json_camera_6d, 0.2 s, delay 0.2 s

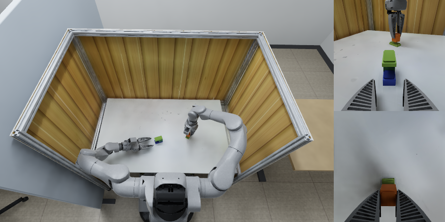R 185 189 1489, -1 54 84, -85 -45 27, 32. L -134 259 1465, 87 -5 49, 33 80 -50, 56. Camera 1416, 1 -53 -85
{"right": {"position": [0.185, 0.189, 1.489], "rotation": [-0.524, 0.716, -0.461, -0.851, -0.447, 0.274], "gripper": 0.032}, "left": {"position": [-0.134, 0.259, 1.465], "rotation": [0.370, -0.597, -0.711, 0.331, 0.800, -0.500], "gripper": 0.056}}

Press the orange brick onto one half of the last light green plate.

{"right": {"position": [0.182, 0.194, 1.491], "rotation": [-0.495, 0.732, -0.469, -0.869, -0.422, 0.258], "gripper": 0.000}, "left": {"position": [-0.134, 0.259, 1.465], "rotation": [0.370, -0.597, -0.711, 0.331, 0.800, -0.500], "gripper": 0.058}}
